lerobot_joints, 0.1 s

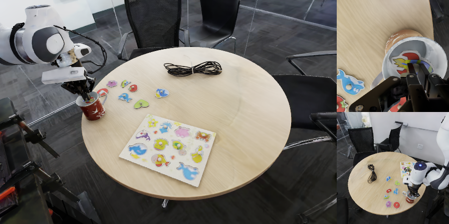R joints 17 42 4 -133 -24 173 -13, 422 198 98, -3 -1 -100, -82 57 1, 13. Camera 341 -493 589, 39 56 -73, 75 -65 -9
{"j1.pos": 16.8, "j2.pos": 42.1, "j3.pos": 3.6, "j4.pos": -132.8, "j5.pos": -24.0, "j6.pos": 173.5, "j7.pos": -12.9, "grip.pos": 14}

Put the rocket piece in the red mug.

{"j1.pos": 19.0, "j2.pos": 47.3, "j3.pos": 1.3, "j4.pos": -129.9, "j5.pos": -24.5, "j6.pos": 177.7, "j7.pos": -12.0, "grip.pos": 0}
